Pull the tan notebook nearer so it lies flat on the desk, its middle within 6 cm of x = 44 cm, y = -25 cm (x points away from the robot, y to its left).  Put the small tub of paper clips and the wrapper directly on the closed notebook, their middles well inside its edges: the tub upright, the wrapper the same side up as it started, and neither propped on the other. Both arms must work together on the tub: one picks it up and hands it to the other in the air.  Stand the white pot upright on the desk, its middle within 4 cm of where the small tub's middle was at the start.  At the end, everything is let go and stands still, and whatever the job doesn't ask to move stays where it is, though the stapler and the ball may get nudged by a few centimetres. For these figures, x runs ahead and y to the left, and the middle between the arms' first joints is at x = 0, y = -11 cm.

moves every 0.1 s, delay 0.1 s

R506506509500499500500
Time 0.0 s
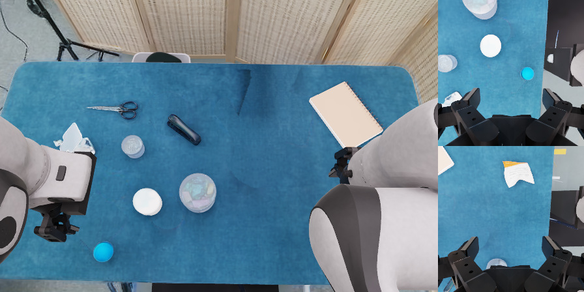C569 R556646276500600502498502400085e556562158 L434649274502600496497496400085e430561160

R511511518500497500500
R517516527500496500500
R517516529500496500500
R517515528500496500500
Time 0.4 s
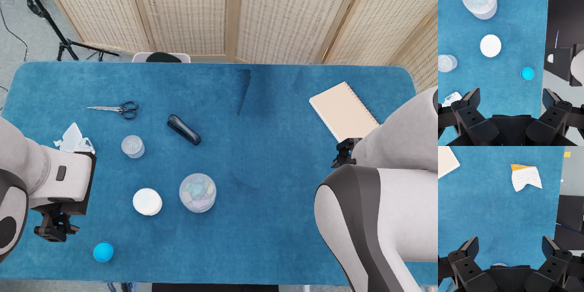C569 R561651284500600501502501400085e556558166 L434649274502600496497496400085e430561160

R517515527500496500500
R517516528500495500500
R517516528500495499500
R516516527500496499500
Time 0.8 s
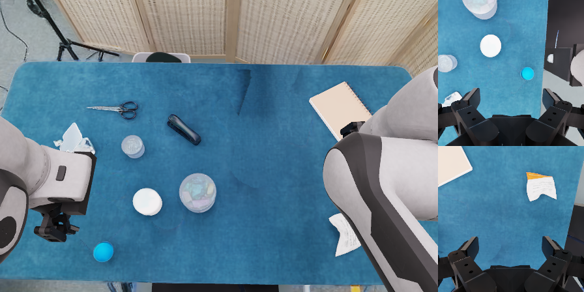C569 R568657295500600501509501400085e558554181 L434649274502600496497496400085e430561160

R516515527500496500500
R517515527500496500500
R517515528500496500500
R515516528500496500500
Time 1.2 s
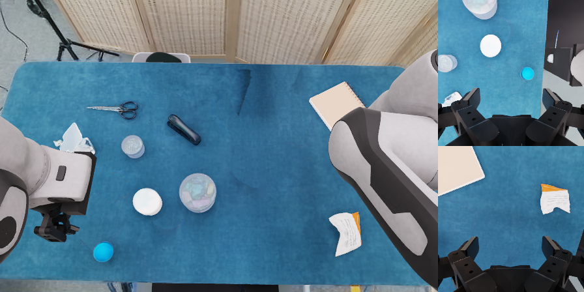C569 R576665307500600501515501401085e559554198 L434649274502600496497496400085e430561160

R515516528500496501500
R516516528500496501500
R517516528500496500500
R516515528500496500500
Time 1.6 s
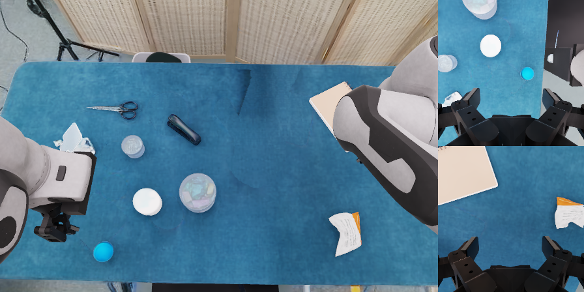C569 R583672318500600501521501402085e560556212 L434649274502600496497496400085e430561160

R516515528500495500500
R516516528500495500500
R516516528500496500500
R516516528500496501500
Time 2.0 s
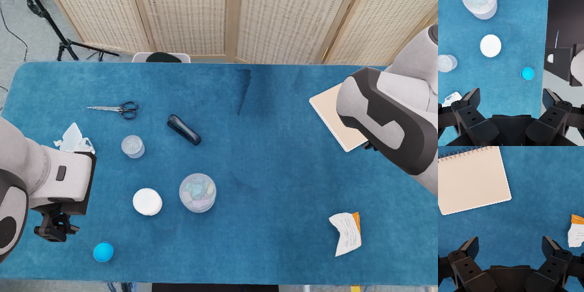C569 R589677327500600501527501404085e561560224 L434649274502600496497496400085e430561160

R516515528500496501500
R516516527500496500500
R515516527500496500500
R515516528500496500500
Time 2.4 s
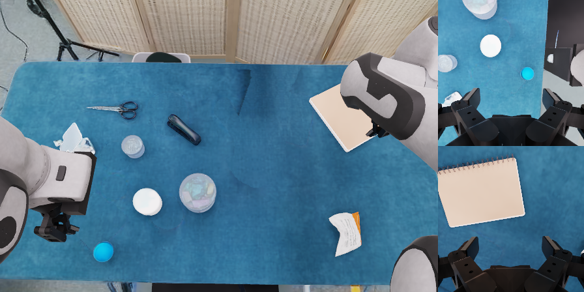C569 R596685339500600501533501406085e564568238 L434649274502600496497496400085e430561160

R517516528500496501500
R516516528499496501500
R515515528499496501500
R515515528500496500500
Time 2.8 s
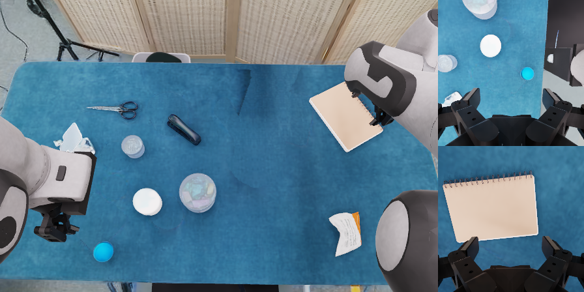C569 R603691349500600500538500408085e567575248 L434649274502600496497496400085e430561160

R513514525500496500500
R509509516
R507507513500498501500
R506506513500497501500
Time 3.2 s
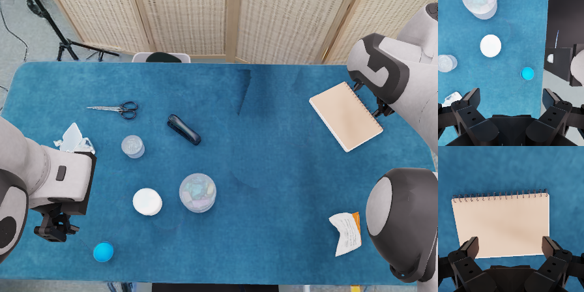C569 R608696358500600501543500410085e570585256 L434649274502600496497496400085e430561160

R507508513
R506508512
R504504509500499500500
R503503507
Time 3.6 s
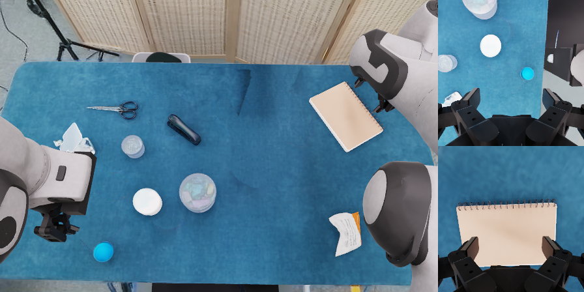C569 R610699362500600500544500410085e572589259 L434649274502600496497496400085e430561160

R503503506500498500500
R503504506
R503504506
R504504506
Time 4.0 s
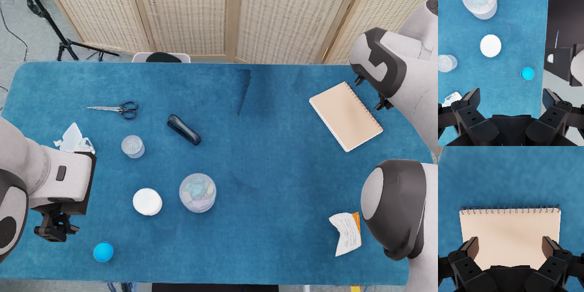C569 R612700364500600501546500411085e573592260 L434649274502600496497496400085e430561160

R502502504
hold
hold
hold
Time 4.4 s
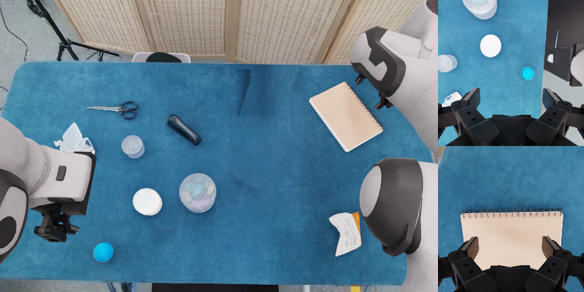C569 R613701366500600500546500411085e574595262 L434649274502600496497496400085e430561160

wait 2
R509505506
R518511512
R525517517
R525519518500499500500
R518520515
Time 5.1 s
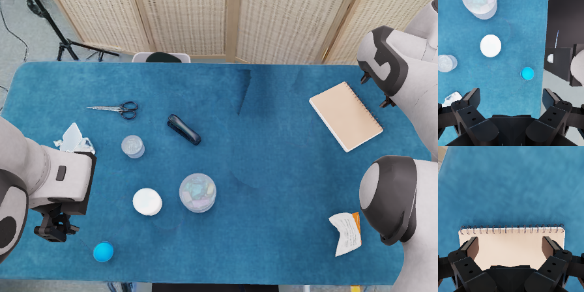C569 R621707371500600500547500412085e578604265 L434649274502600496497496400085e430561160

R513524512
R506529507
R502530504
R495523500
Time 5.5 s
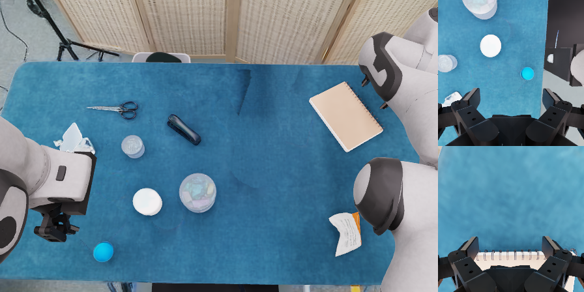C569 R625717373500600500547500412085e581615268 L434649274502600496497496400085e430561160

R491516498
R485507494
R482502490500499500500
R476499486500497500500
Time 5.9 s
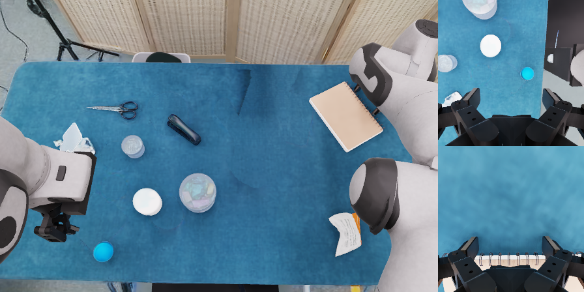C569 R621723372500600500547500412085e579615268 L434649274502600496497496400085e430561160

R473500483500495500500
R472502480500497500500
R473502479
R475500479
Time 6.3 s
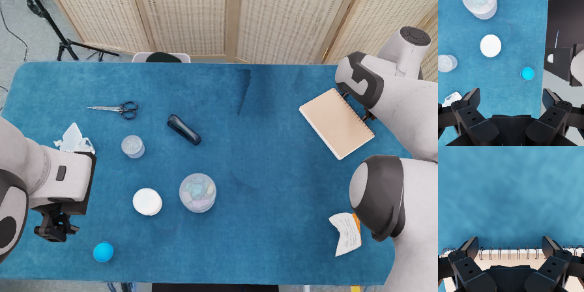C569 R609722364499600500551500414085e574603266 L434649274502600496497496400085e430561160

R474500479
R474500479
R475501479
R475501479
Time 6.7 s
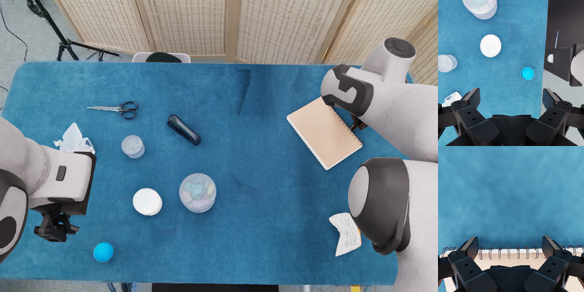C569 R598722356499600500551500414085e569594262 L434649274502600496497496400085e430561160

R474501479
R474501479
R474500479
R475500479
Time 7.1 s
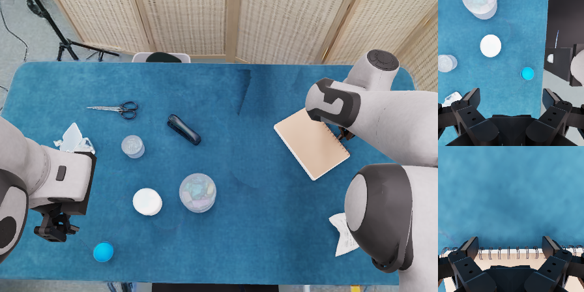C569 R588722349499600500551500414085e565588259 L434649274502600496497496400085e430561160

R475500479
R475501479
R475501479
R475501479
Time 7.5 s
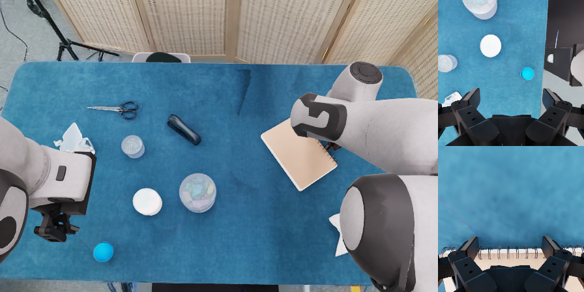C569 R577722341499600499551500414085e561582255 L434649274502600496497496400085e430561160

R475500479
R475500479
R475500480
R475500479
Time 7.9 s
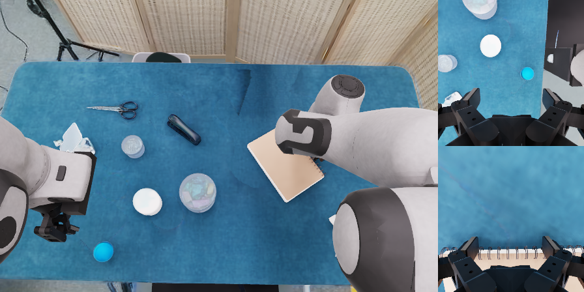C569 R567722332499600500551500414085e557578251 L434649274502600496497496400085e430561160

R475500479
R475500479
R477500481
R485500488
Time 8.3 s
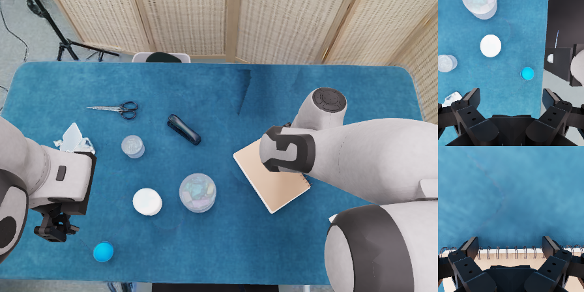C569 R556722324499600500551500414085e553574247 L434649274502600496497496400085e430561160

R489500491
R490500491
R488501489
R489500491
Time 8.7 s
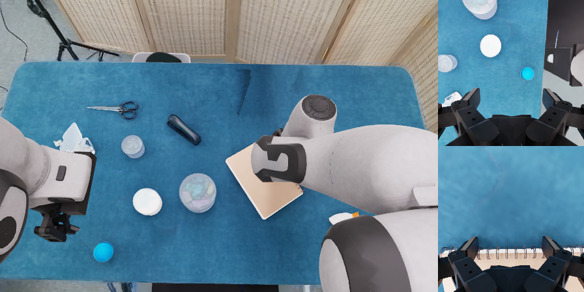C569 R550722320500600500551500414085e551572245 L434649274502600496497496400085e430561160

R494500494
R495500495
R494500495
R494500495
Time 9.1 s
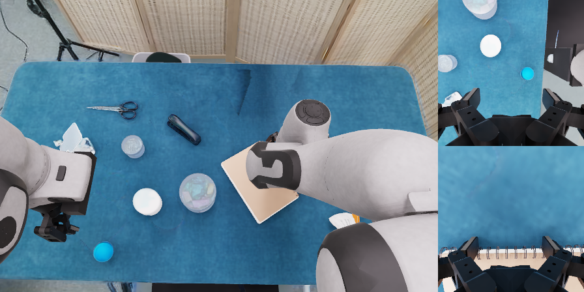C569 R547722318500600500551500414085e550572244 L434649274502600496497496400085e430561160

R494500495
R495501495
R497501497
hold
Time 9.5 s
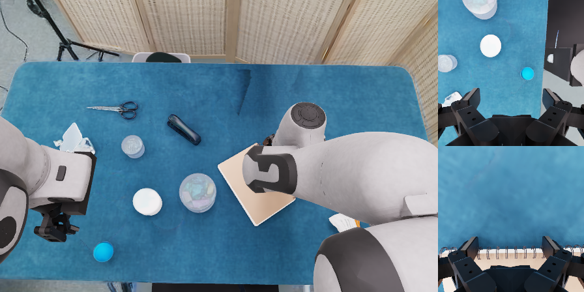C569 R545722316500600500551500414085e549571243 L434649274502600496497496400085e430561160

hold
hold
R504489500 L500505505
R507478500 L501510511
R510474495500506500500 L501515517
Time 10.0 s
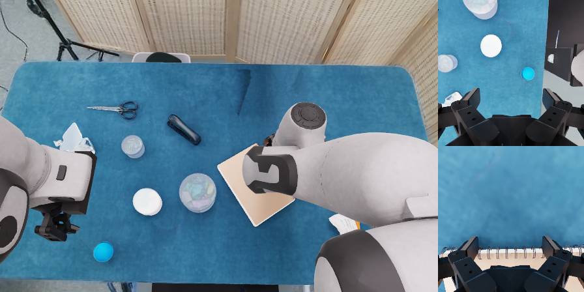C569 R546720316500600500551500414085e549570242 L434650275502600496497496400085e430561161

R510480491500513500500 L502516518
R510490486500516500500 L502515518
R510491484500517500500 L502515517
R511490484500518500500 L502515518501499500500
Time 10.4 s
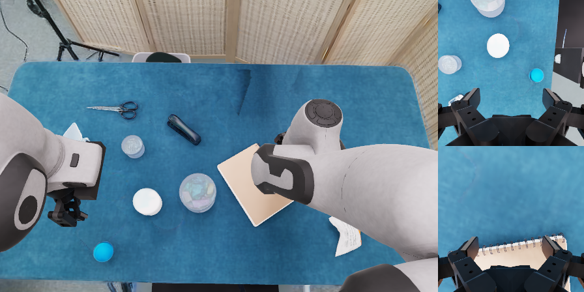C569 R550712313500600500534500406085e551565234 L435657282502600496497496400085e430557171

R512490484500518500500 L502515518
R511493484500517500500 L502516518
R512494484500517500500 L502516518
R513495484500518500500 L502515518
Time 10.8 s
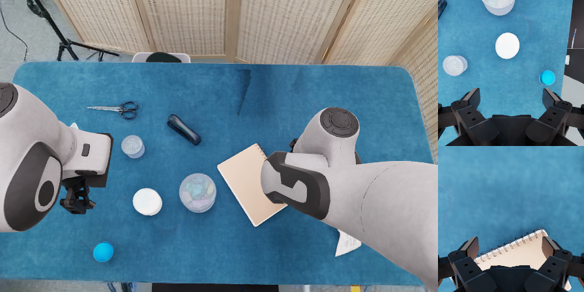C569 R556709306500600500507500400085e553561228 L435664289502600496498496400085e430555181

R514495484500518500500 L502515518
R514497484500517500500 L502515518501500500500
R514497485501517499500 L502516518
R514498485501517499500 L502516517
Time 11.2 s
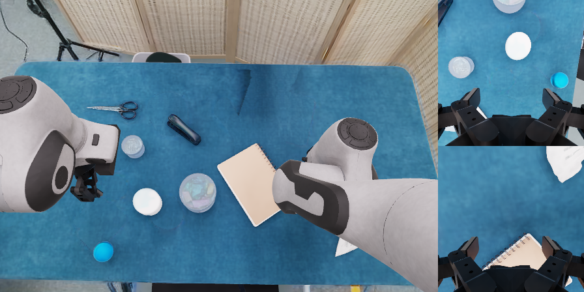C569 R562707299500600500480500402085e555559222 L436670296502600497498497400085e431553192

R514498484500517500500 L502515518500499500500
R514497484500518500500 L502515519
R515497485500518500500 L503515518
R515497484500517500500 L502516518501500501500
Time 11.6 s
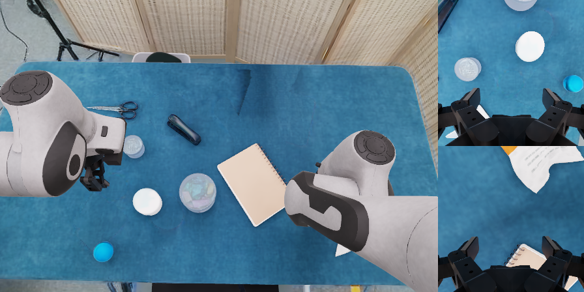C569 R568706293500600500454500411085e557557218 L436677303502600497498497400085e431554203

R515498484501517500500 L502516518
R516498485501517499500 L502516518
R515498484500517500500 L501515518
R515497485500517500500 L501515518
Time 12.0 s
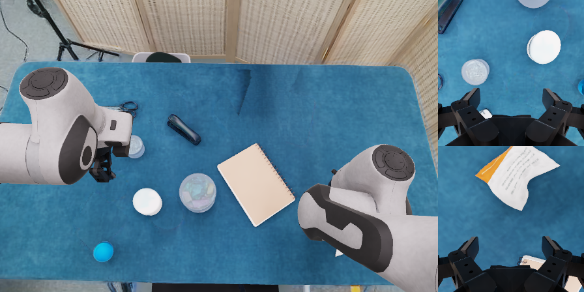C569 R574705286500600500433501426085e560556212 L437683310501600498498498400085e432556213

R515497485500518500500 L501516517
R514497484500518500500 L501516518501499500500
R515498484500517500500 L502516518
R515497485500517500500 L502516518
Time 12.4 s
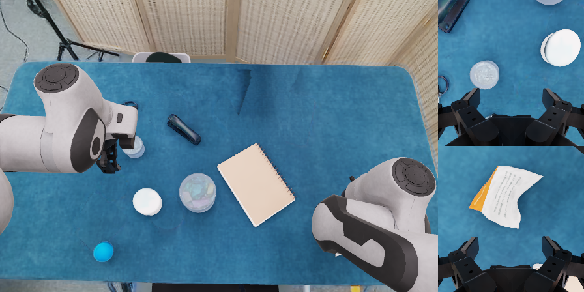C569 R581705280500600500415500447085e562555207 L437690317501600499499499400085e432558223

R515498484500517500500 L502516518
R514498484500517500500 L501515518
R513498485500515500500 L501514516
R509498491500510499500 L501509511
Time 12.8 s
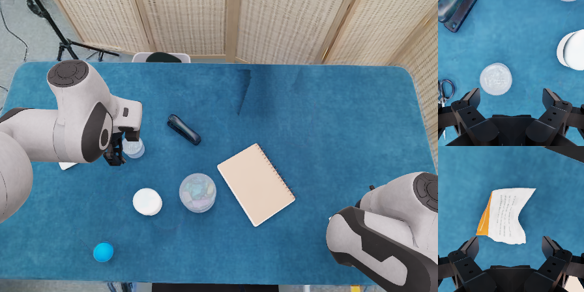C569 R587704273500600500404500471085e564554202 L438696324501600499499499400085e432562231

R507498493500508500500 L501507509
R507499493500509500500 L501506507501499501500
R507498492500508500500 L501507508
R505498493500506500500 L501507507
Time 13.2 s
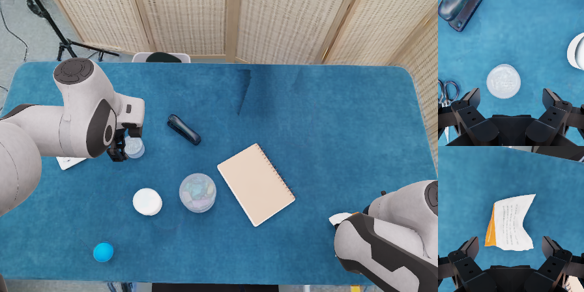C569 R590703270501600500401501484085e564554199 L438699328501600499500499400085e433564235

R503499496500505500500 L500505505
R504500496499505500500 L499504505
R505499495499505500500 L500504505
R506499495500506500500 L500505506
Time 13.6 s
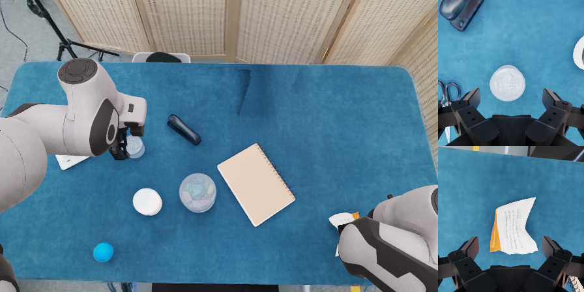C569 R592703268501600500400500492085e564554197 L439701329501600500500500400085e433566238

R503499497500504500500 L500504504
L500502502
hold
hold
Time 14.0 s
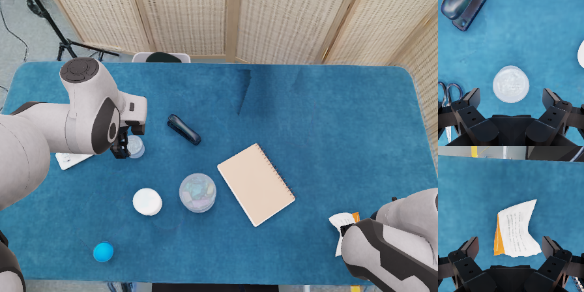C569 R593703266500600500400500496085e564554197 L439702331501600500500500400085e433567239

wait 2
R499511500 L500510500
R497522500 L500520500
R497529501 L499525501
R499525501 L499521501
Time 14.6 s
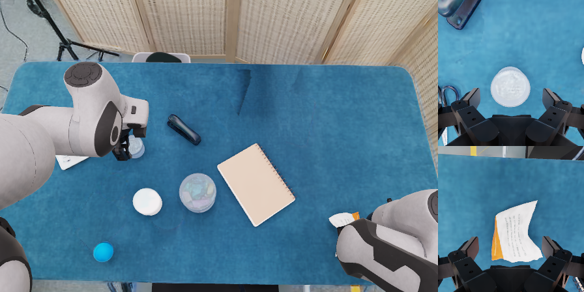C569 R592708266501600499400501496085e565555203 L439707330500600499500499400085e433569242

R500518501 L500513501
R501511501 L500507501
R500510501 L500507501
R501509501 L500507501
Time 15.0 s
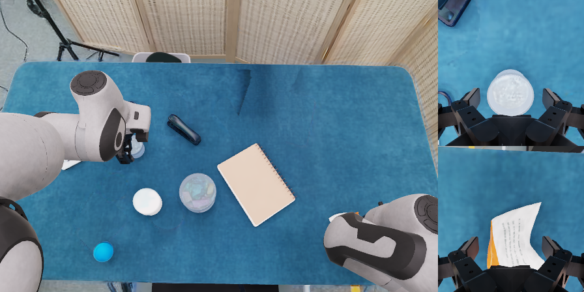C569 R592715266500600499400500496085e564557215 L438713330500600499500499400085e433571246

R501510500 L500508501
R501509500 L500507501
R501504501 L500503501
R501504501 L500503501
